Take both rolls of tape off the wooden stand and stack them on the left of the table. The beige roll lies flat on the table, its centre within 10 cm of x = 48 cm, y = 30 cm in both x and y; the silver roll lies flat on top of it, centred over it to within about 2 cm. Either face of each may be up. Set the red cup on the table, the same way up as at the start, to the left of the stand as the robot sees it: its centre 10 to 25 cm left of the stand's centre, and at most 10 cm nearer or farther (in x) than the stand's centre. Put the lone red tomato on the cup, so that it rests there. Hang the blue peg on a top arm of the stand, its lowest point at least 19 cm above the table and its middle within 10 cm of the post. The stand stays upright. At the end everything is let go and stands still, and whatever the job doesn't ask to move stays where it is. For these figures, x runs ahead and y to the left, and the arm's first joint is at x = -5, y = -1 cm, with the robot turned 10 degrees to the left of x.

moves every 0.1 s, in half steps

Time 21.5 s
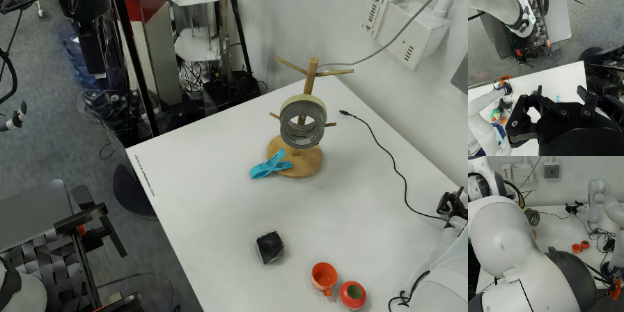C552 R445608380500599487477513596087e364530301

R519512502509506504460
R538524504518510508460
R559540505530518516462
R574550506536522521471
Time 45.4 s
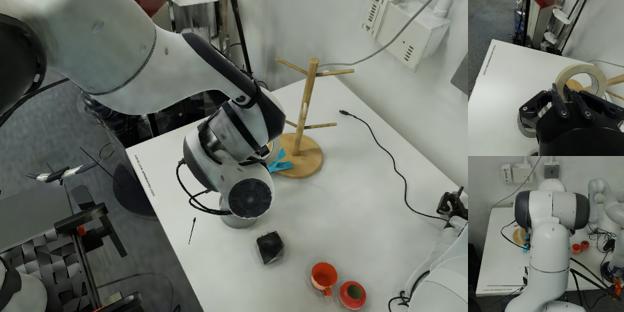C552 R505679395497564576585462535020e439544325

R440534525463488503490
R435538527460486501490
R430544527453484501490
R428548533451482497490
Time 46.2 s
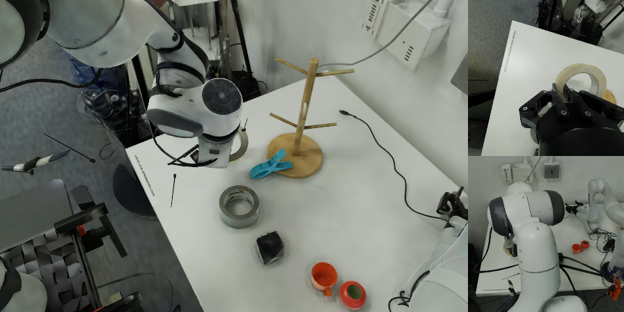C552 R486693406491594534575484564020e429546343

R451560515452480484490
R455560512450480484490
R465566510458484485490
R476566509468488488490
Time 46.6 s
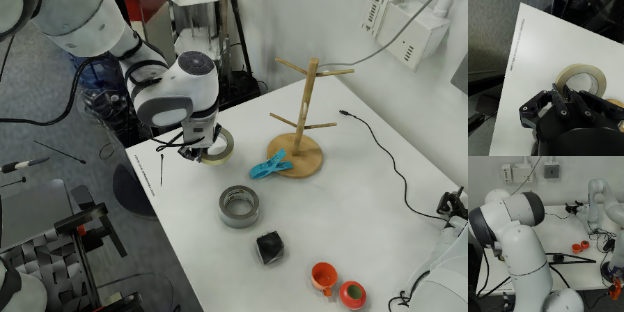C552 R478700409496599511568495573020e422549354

R489566506476490491490
R498560499481492493490
R506552496486494496490
R508544497492496498490
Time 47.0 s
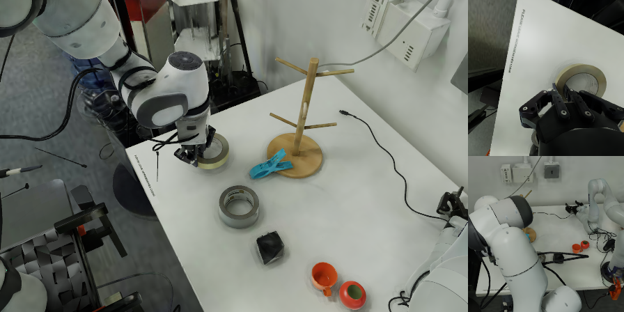C552 R476707410499600502565499576020e419554361

R508538497494498499490
R509534495
R506532496
R503532497
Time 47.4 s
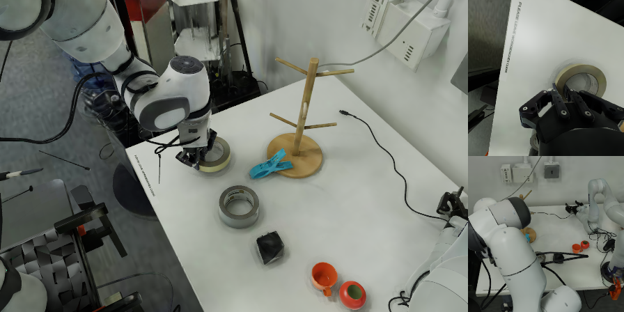C552 R477710410500600501566499575020e420556363

R502530496
R501526498
R498520499
R498516499
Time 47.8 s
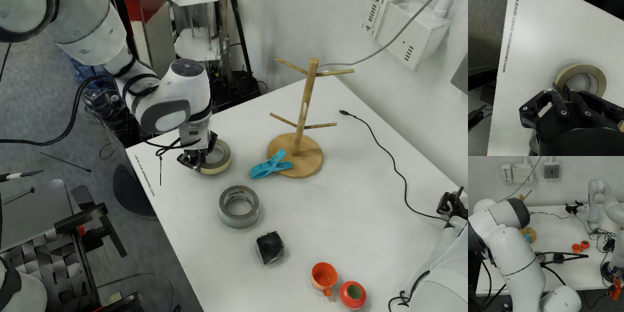C552 R477712409501600500566500576020e420558364

R498514499
R496514498
R496514498
R496512498
R497510501
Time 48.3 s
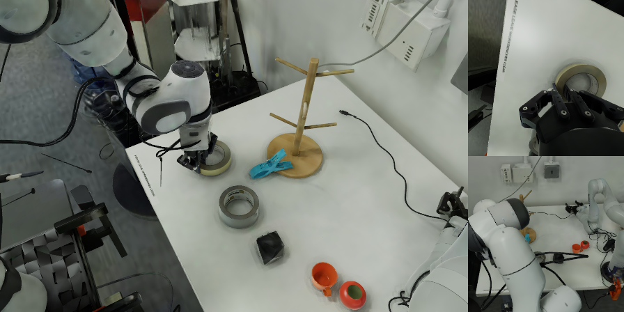C552 R477713409500600500565500576020e421558365

R499506502
R499502502
hold
hold
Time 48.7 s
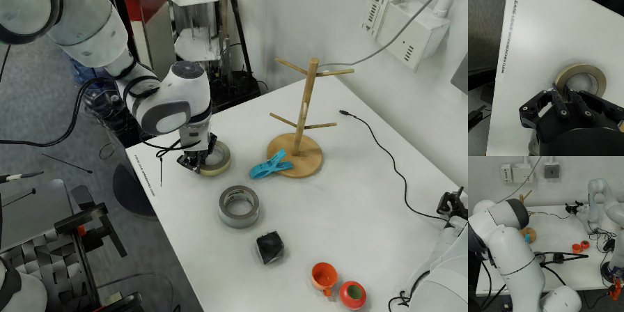C552 R477714409500600499565500576020e421559365

hold
hold
hold
hold
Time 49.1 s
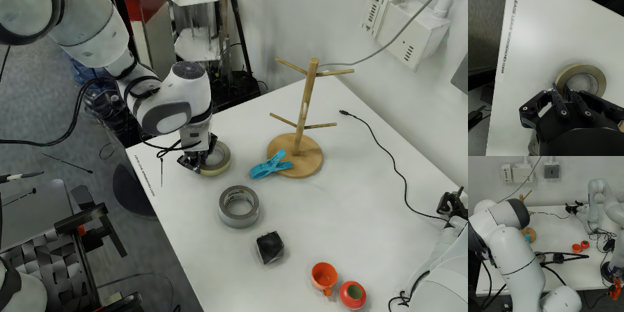C552 R477714409500600500565500576020e421559365

hold
hold
hold
hold
R497498501500498500526
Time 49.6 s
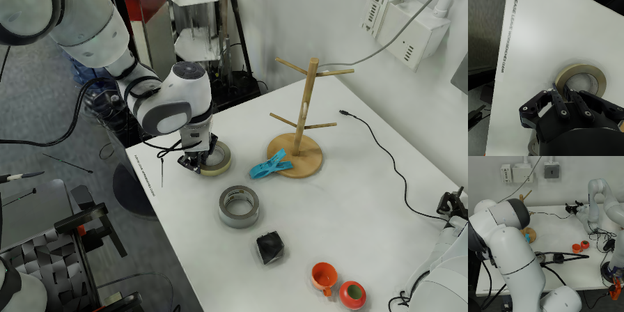C552 R477714409500600500565500576020e421559365

R497498501500500500526
R497498501500500500526
R498496499500500500518
R498470499500500500509
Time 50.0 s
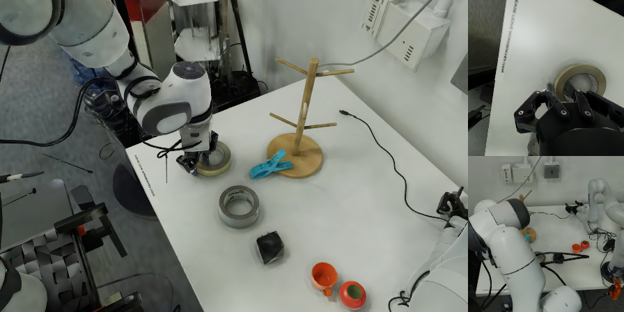C552 R477714409500600500565500576046e421559365

R498442499
R516414485500492500500
R528394462499486502500
R545410437497478503500
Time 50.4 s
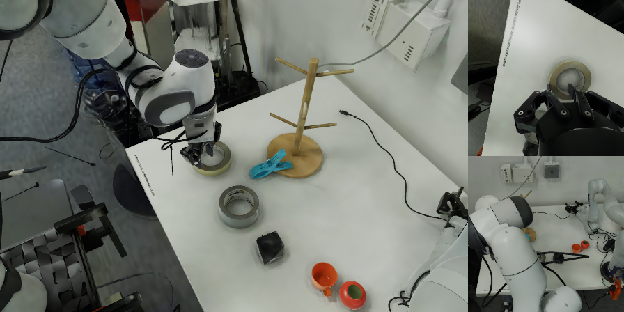C552 R480706411501600502562498578047e420555362

R553436423496472505500
R556464418496472505500
R560482418496468505500
R560492422497464503500
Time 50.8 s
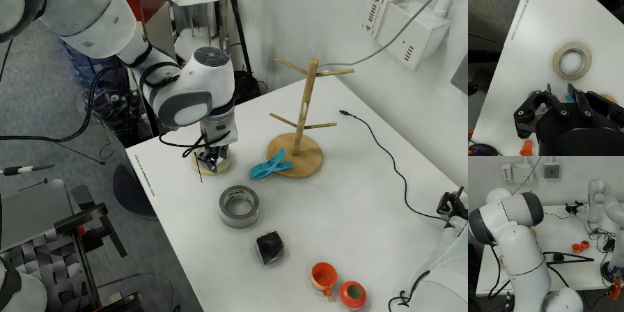C552 R492698400500600501549499587047e424550354

R549494437497468503500
R546494448497468503500
R541494459497470503500
R538496465498472504500
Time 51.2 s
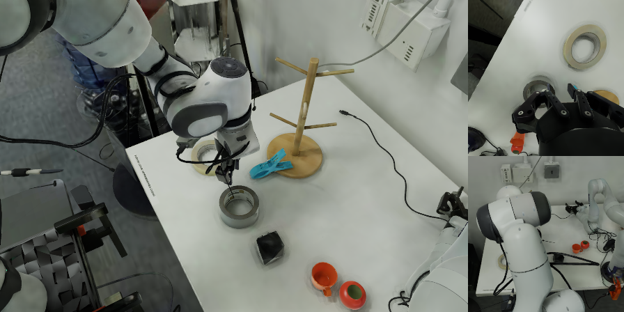C552 R501698391501600501534499594047e429550350

R534498469498476504500
R521500479498484504500
R513510486497488503500
R506518492497490503500
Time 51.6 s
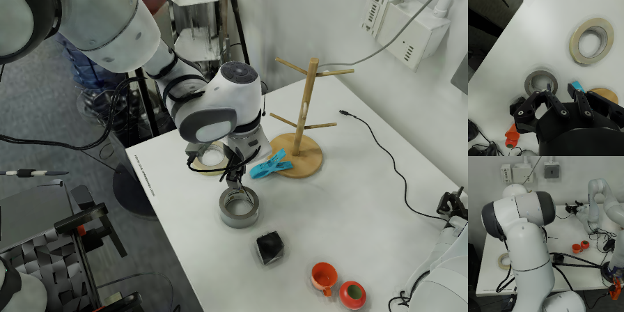C552 R505697387501600501527499596047e431550348

R505524494497492503500
R508528493497492503500
R512528492497494501500
R515528491497494501500
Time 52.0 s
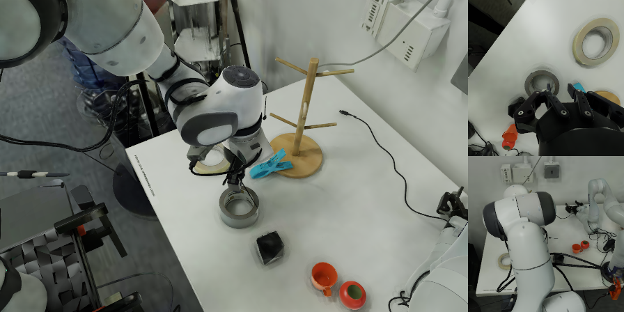C552 R505699386500600501523499597047e432551348

R517528492497494501500
R515524496
R512518497
R509514500
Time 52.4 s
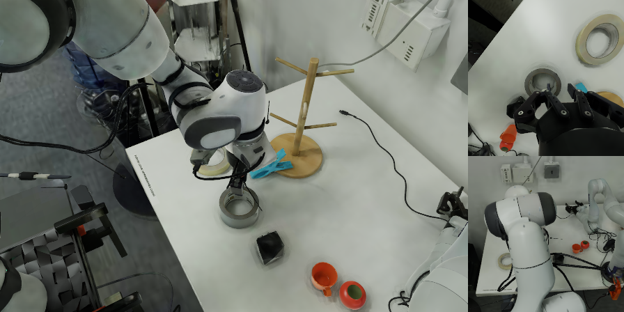C552 R506701386499600500522500598047e434553349

R506512501
R506510501
R506510501
R507510499
R504508500
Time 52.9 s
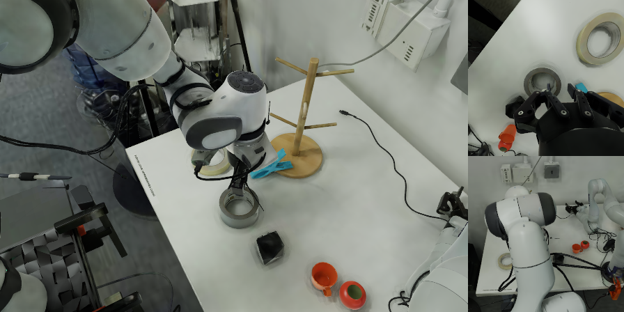C552 R506702386499600500521500598047e434553349

R503504499
hold
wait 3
R500510500
R502520501
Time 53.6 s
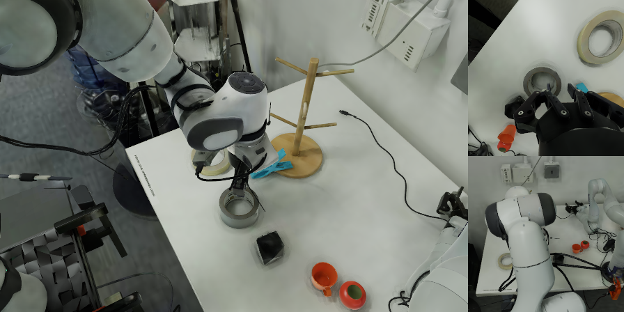C552 R507703386499600499521501598047e435554349

R504526500
R506528501
R506522501
R505520503
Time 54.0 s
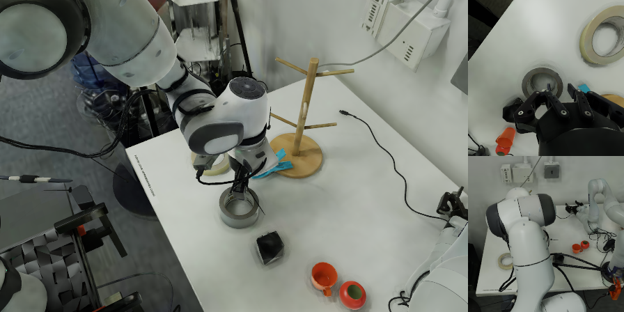C552 R507706385499600499521501598047e437556350

R505520504
R503520503
R504522502
R504516502
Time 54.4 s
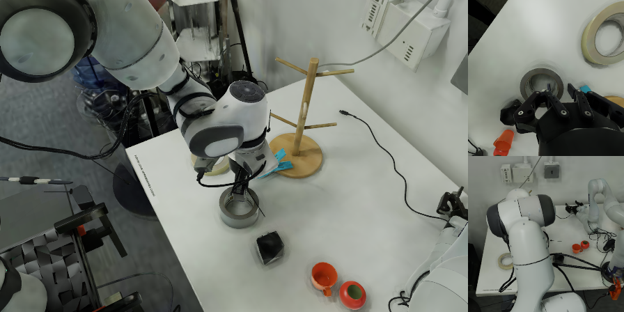C552 R507709385499600499521501598047e438558351

R504512502
R503506503
R503504503
hold
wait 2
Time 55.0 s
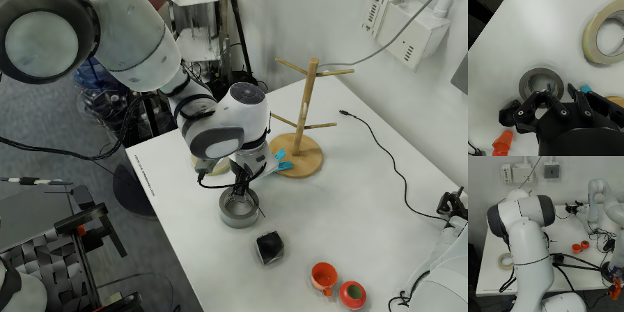C552 R507710386499600499521501598047e438559351

hold
hold
hold
hold
hold
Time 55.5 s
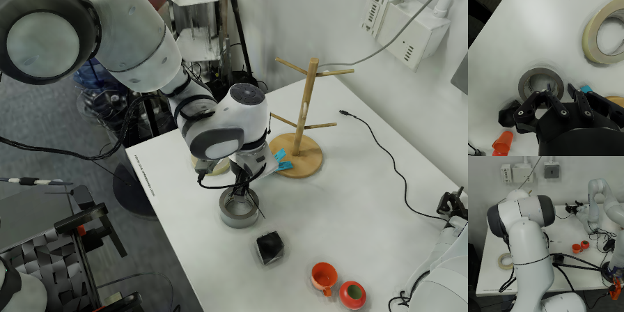C552 R507710386500600499521501598047e438559351

hold
hold
hold
R498498499500498500460
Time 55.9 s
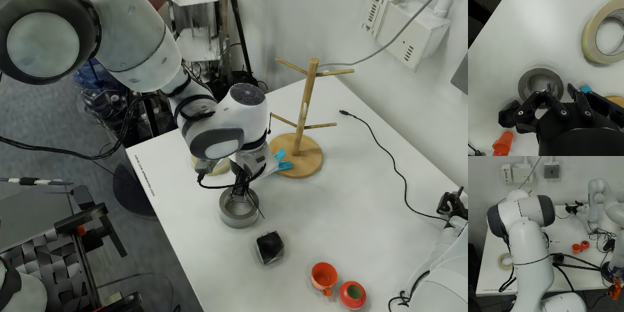C552 R507710386499600500522501598045e438559351

R498498499500498500460
R497498501500498500460
R497498501500500500466
R497498501500500500475
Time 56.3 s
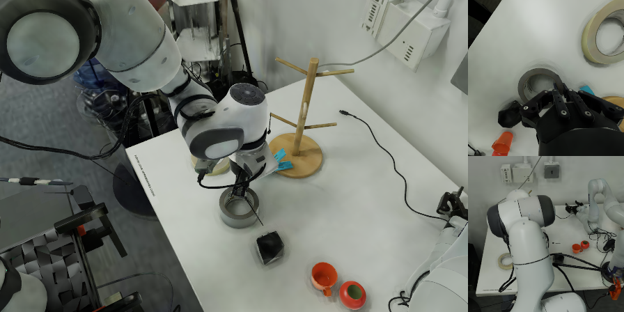C552 R507710386499600500521501598015e438559351

R499496502500500500484
R498496499500500500487
R498496499500500500487
R497470503500500500487
R496444505
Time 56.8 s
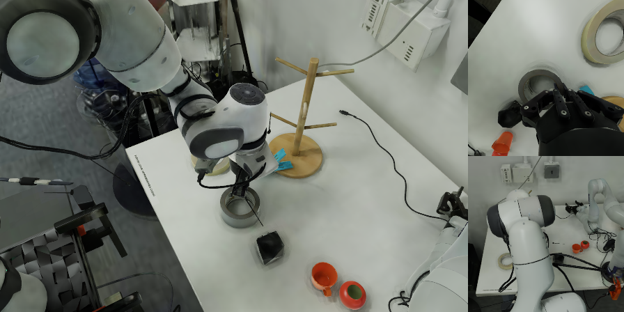C552 R508709386500600500521500598014e438558351

R481422537
R464408565
R448420579
R444440582
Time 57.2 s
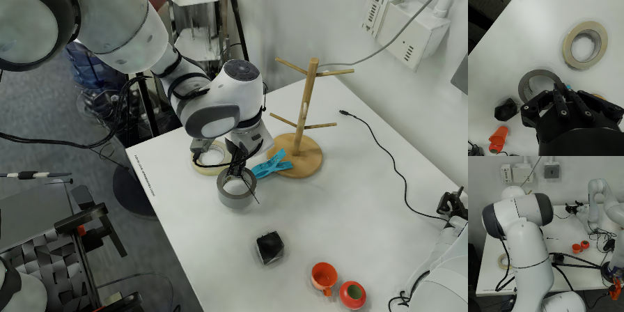C552 R504700398500600503520497598014e433554351

R449460573493504501490
R458474567493504501490
R464480563491504500490
R469480563491504500490
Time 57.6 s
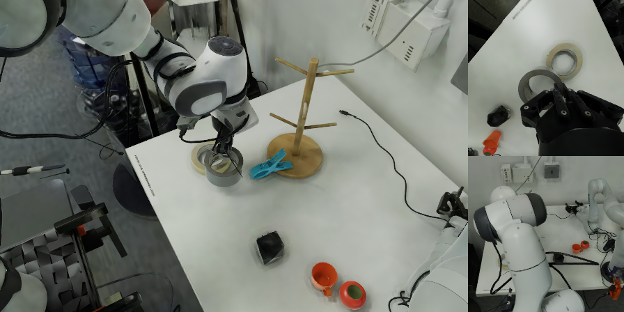C552 R496696411499600504520496598014e428553355

R468482569491504500490
R468488573491504500490
R469492572492504498490
R483498547492502498490
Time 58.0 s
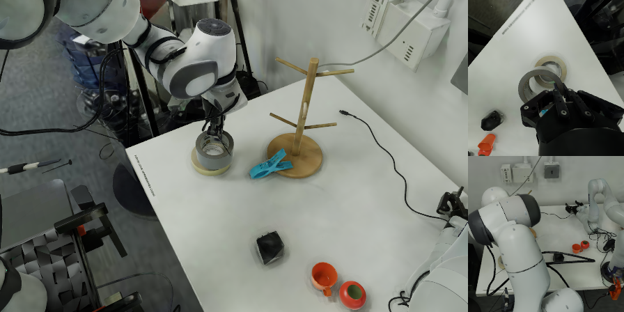C552 R490693423499600504521496598014e425554358

R488514536492502498490
R493526525489504499490
R494532522489504499490
R494532522491504500490
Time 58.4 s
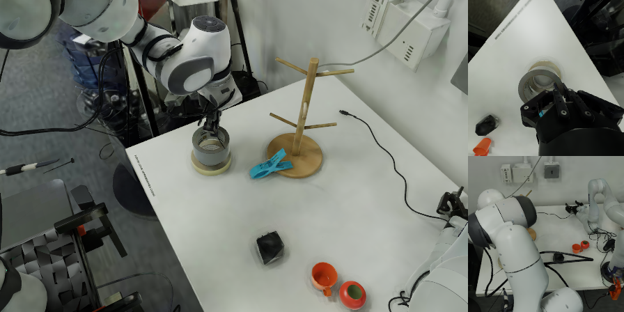C552 R488696427499600504521496598014e424556360

R497522516492502498490
R502520510492502498490
R505518503492502498490
R507518499492504498490
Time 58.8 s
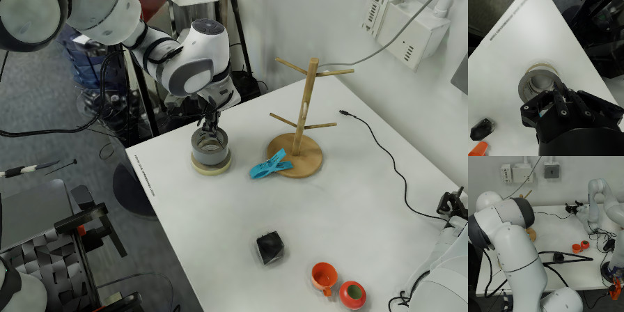C552 R487699430498600503520497598014e425559363

R507520499493504497490
R507520499495504497490
R507522499495502497490
R506516501495502497490
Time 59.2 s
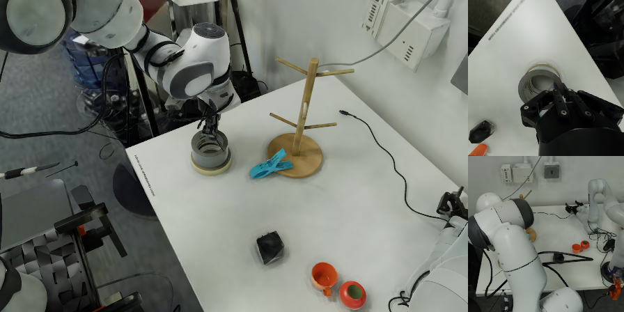C552 R486702429498600502521498598014e425560364

R508510502495502496490
R510506502
R510502502
R508502502
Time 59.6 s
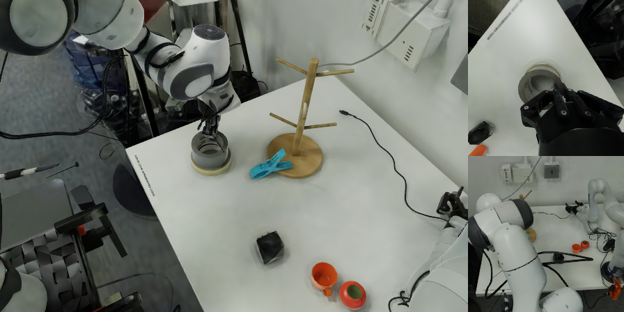C552 R487703429498600502521499598014e426561364

R509502500
R506502501
R504502500
hold
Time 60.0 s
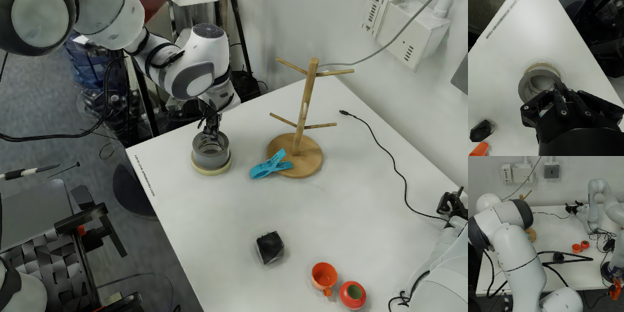C552 R487703429500600501521500598014e426562364

hold
hold
hold
hold
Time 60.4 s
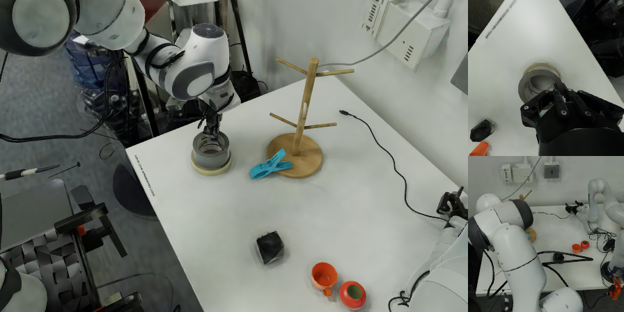C552 R488703429500600500522500598014e426562365

R500498500500500500537
R500498500500500500537
R500498500500500500535
R499498497499500502526
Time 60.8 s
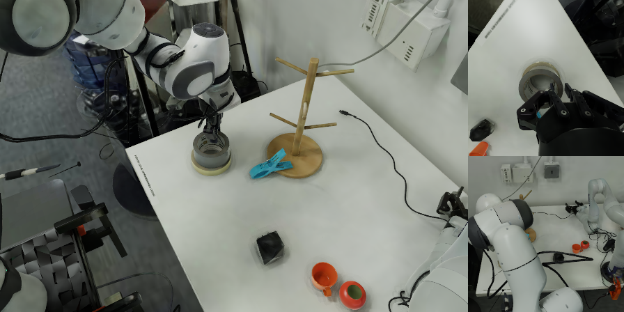C552 R488703430500600501522499598032e426562365

R497470497499500502518
R497440497499500502509
R521420479498492495500
R543408458496482489500
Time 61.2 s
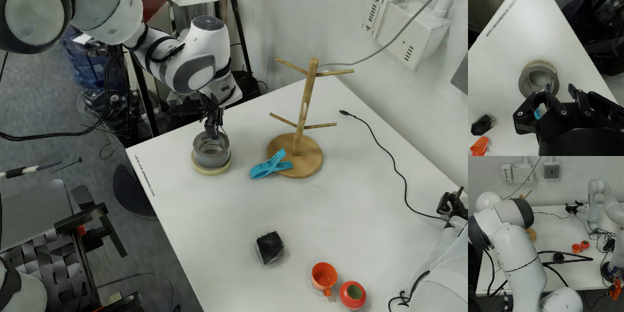C552 R490697431503600501520498598050e425560363

R562430436494474484500
R565460422492468483500
R554486426494470484500
R557502429495468482500
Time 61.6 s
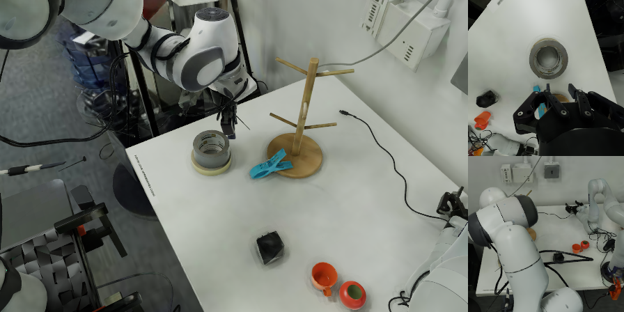C552 R502691423512599499507500600050e425556360

R561508431496466480500
R557506438498468481500
R558506441499470482500
R554508446499472484500
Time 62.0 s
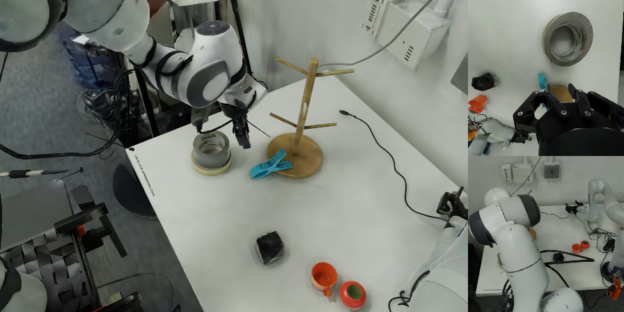C552 R511692416522597500494501600050e427556358

R549508452500474485500
R542508458500476487500
R529508467500482491500
R522506471500484491500
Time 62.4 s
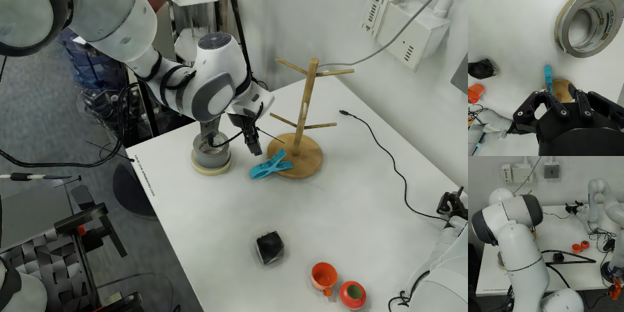C552 R517692411529596503485502599050e429556357

R521506474500486491500
R521504474499486493500
R519506473501488494500
R519504473501488494500
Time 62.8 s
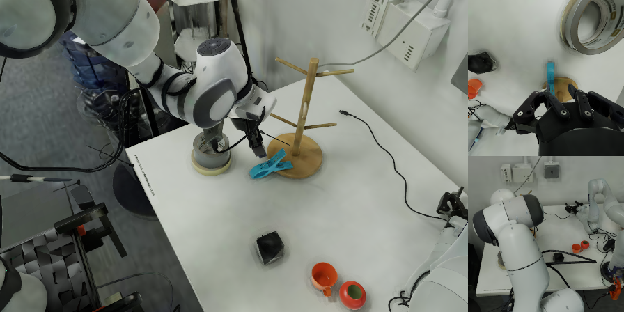C552 R520693410532595504481502598050e430557357

R519504473501488494500
R519506473499488493500
R513504477500490496500
R509504480499492497500
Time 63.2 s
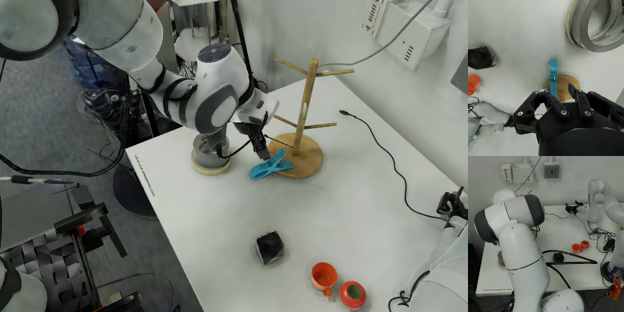C552 R522693408534594506478502598050e431557357

R506502483499494497500
R502502486498494499500
R502502486498494499500
R502502486498494499500
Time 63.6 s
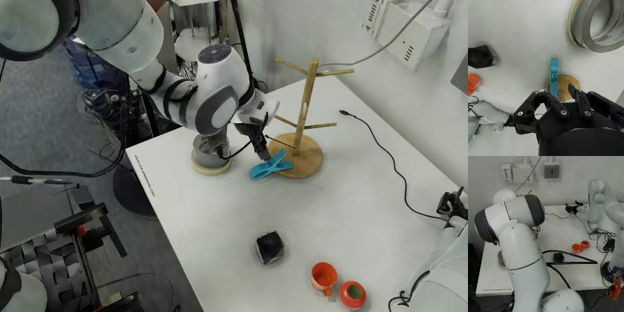C552 R522693408534594506477502597050e431557357

R502500486
R502500490
R501498494
hold
